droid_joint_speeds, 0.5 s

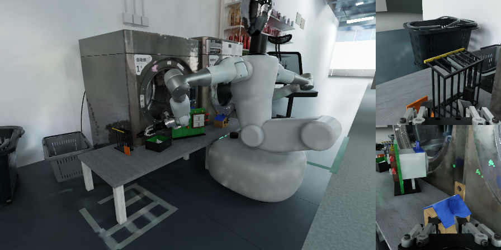R joints 56 -33 -113 99 50 16 -60, 307 -355 385, 55 75 -37, 81 -59 0, 29. L joints 0 -19 79 -107 -89 -40 -84, 457 551 339, 57 73 -37, 79 -61 1, 43. Camera -569 1156 758, 67 -68 -29, -71 -70 1

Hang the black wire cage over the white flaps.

[0.00, 0.00, 0.00, 0.00, 0.00, 0.00, 0.00, 0.71, 0.05, 0.02, -0.14, 0.16, -0.13, 0.10, 0.22, 0.57]
